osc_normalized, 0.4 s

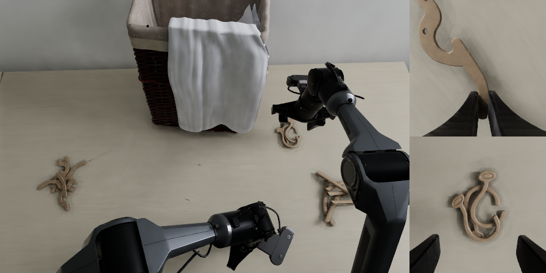R 458 -263 86, 7 1 -100, -10 -100 -1, 70. L 149 -104 41, 3 -4 -100, -87 49 -5, 9. Camera -2 3 855, 48 -1 -88, 0 -100 1

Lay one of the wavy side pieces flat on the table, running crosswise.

[0.000, 0.000, 0.000, 0.000, 0.000, 0.000, -0.40, -0.003, 0.012, -0.079, 0.002, 0.012, 0.007, 1.00]
